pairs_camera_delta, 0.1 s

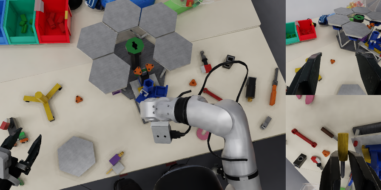R 86 47 862, 39 7 92, -92 4 39, 13. L -263 94 667, 32 -78 53, 95 31 -11, 46. Camera 929, 0 -31 -95

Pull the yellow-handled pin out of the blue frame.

R: position x=-5 y=+6 z=-1 rotation rx=-2.2 ry=-3.5 rz=+12.2 grip=-13 | L: position x=+0 y=+0 z=+0 rotation rx=+0.1 ry=+0.0 rz=+0.1 grip=-1
